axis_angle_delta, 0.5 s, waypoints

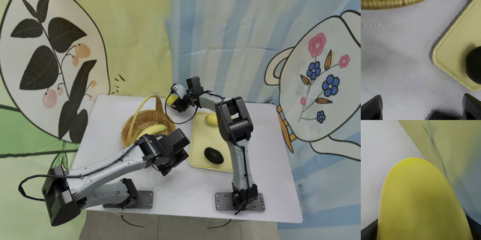R 492 49 28, 36 61 -71, 84 -54 -3, 63. L 128 38 130, 18 -29 -94, 55 -76 34, 72. Camera -127 34 877, 51 -1 -86, 2 -100 2

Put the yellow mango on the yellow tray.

right position: -1.1 -1.4 4.2; rotation: -0.82 0.06 0.57 2.1; gripper: 2.2
left gripper: 7.2
